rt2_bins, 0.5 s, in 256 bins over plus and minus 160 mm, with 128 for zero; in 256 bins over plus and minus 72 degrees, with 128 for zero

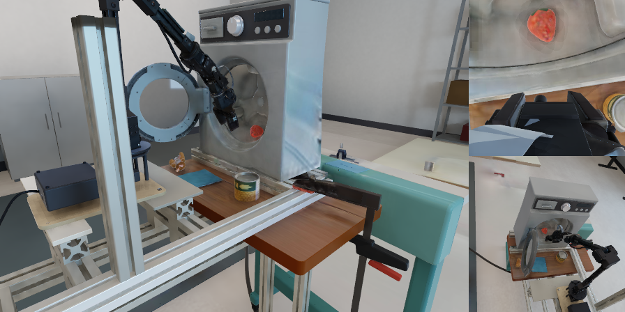R 318 70 165, 43 7 -90, -12 -98 -13, 45. Camera -194 -570 344, 61 73 -32, 77 -64 0

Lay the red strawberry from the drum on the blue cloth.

0 185 128 131 114 118 156 0
